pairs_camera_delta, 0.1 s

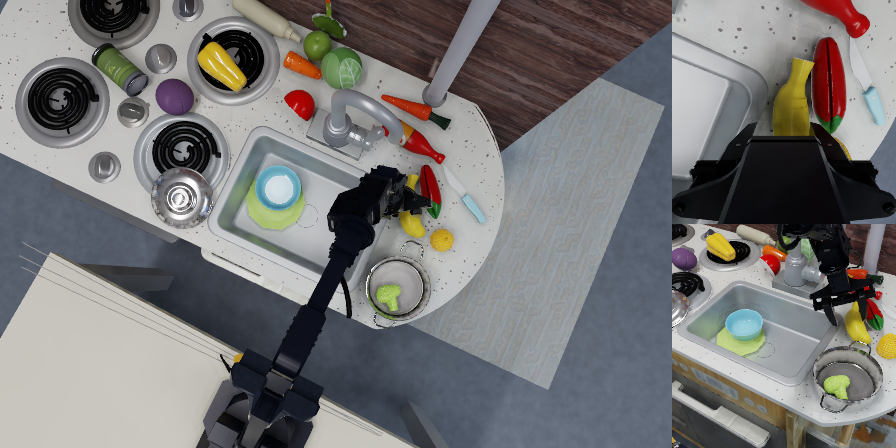R 101 -22 807, 32 11 94, 95 -7 -31, 41. Camera 905, 0 -10 -99

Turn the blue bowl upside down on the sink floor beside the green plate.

position x=-34 y=+2 z=-16 rotation rx=-2.8 ry=-6.6 rz=+10.8 grip=-2
